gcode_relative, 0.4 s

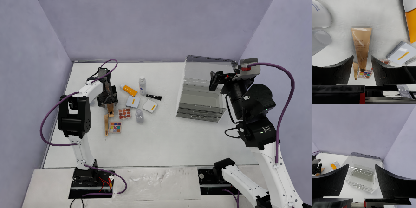R 286 -248 439, 99 9 7, 9 -99 5, 86. L 402 266 30, 29 6 -96, 22 -98 1, 59. Camera -156 15 940, 52 -2 -85, -2 -100 1

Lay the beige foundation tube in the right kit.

T2 G91 G1 X0.5 Y-0.2 Z0.2 A0.0 B0.0 C0.0 S58.2
